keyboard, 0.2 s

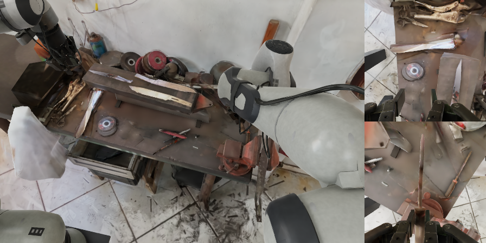R 213 751 491, -5 100 4, 97 4 23, 18. L -409 655 661, 13 99 -4, 25 0 97, 44. Camera 957, 0 84 54, 100 0 0

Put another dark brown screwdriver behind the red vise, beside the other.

R> d12 f7 w20 e4 x10
